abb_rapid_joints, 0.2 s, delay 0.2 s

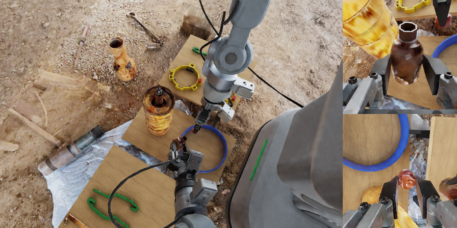R joints 38 70 -116 117 -15 -7 -14, 276 18 263, 1 43 -90, -6 90 43, 21. L joints 88 -27 -3 -120 -1 2 11, 304 98 280, 48 -67 -56, -87 -29 -40, 37. Camera 255 238 917, 18 -32 -93, -87 -49 0
T_ROB_R: MoveAbsJ [37.8,69.9,-116.3,117.5,-15.2,-7.4,-14.3], vmax, fine, tool0;
T_ROB_R: g_MoveTo 21.3;
T_ROB_L: MoveAbsJ [87.6,-27.0,-3.1,-119.6,-1.1,2.1,11.4], vmax, fine, tool0;
T_ROB_L: g_MoveTo 37.4;

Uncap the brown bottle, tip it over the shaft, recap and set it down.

T_ROB_R: g_MoveTo 0.0;
T_ROB_L: MoveAbsJ [82.6,-41.9,4.0,-112.7,0.7,14.8,17.2], vmax, fine, tool0;
T_ROB_L: g_MoveTo 13.7;
